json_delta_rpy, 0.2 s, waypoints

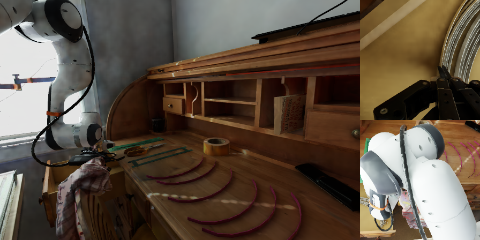R 344 272 -133, -1 1 -100, -77 64 1, 1. Camera 195 -562 316, 60 77 -20, 79 -62 -4

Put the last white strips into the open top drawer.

{"arm": {"position": {"x": 1.3, "y": 4.0, "z": -2.0}, "rotation": {"roll": 0.0, "pitch": -0.7, "yaw": -0.2}, "grip": 0.26}}
